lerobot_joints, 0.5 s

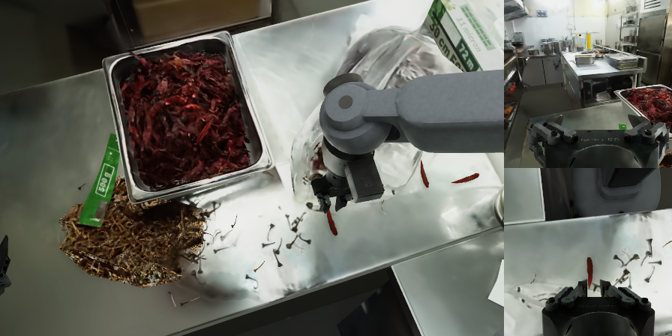R joints -139 -40 82 113 -8 26 -62, 353 -223 56, -9 2 -100, 11 99 1, 19. L joints 110 -61 -76 -135 -42 33 24, 418 333 247, 92 -27 -27, -29 -96 -2, 102. Camera 96 16 928, 40 -13 -91, -31 -95 0
{"right_j1.pos": -139.2, "right_j2.pos": -39.8, "right_j3.pos": 81.6, "right_j4.pos": 113.2, "right_j5.pos": -8.0, "right_j6.pos": 25.8, "right_j7.pos": -62.3, "right_grip.pos": 19, "left_j1.pos": 109.9, "left_j2.pos": -60.9, "left_j3.pos": -76.3, "left_j4.pos": -135.1, "left_j5.pos": -42.4, "left_j6.pos": 33.4, "left_j7.pos": 23.8, "left_grip.pos": 100}

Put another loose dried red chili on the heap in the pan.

{"right_j1.pos": -139.6, "right_j2.pos": -39.3, "right_j3.pos": 81.0, "right_j4.pos": 114.0, "right_j5.pos": -9.5, "right_j6.pos": 26.1, "right_j7.pos": -62.1, "right_grip.pos": 20, "left_j1.pos": 109.9, "left_j2.pos": -60.9, "left_j3.pos": -76.3, "left_j4.pos": -135.1, "left_j5.pos": -42.4, "left_j6.pos": 33.4, "left_j7.pos": 23.8, "left_grip.pos": 100}
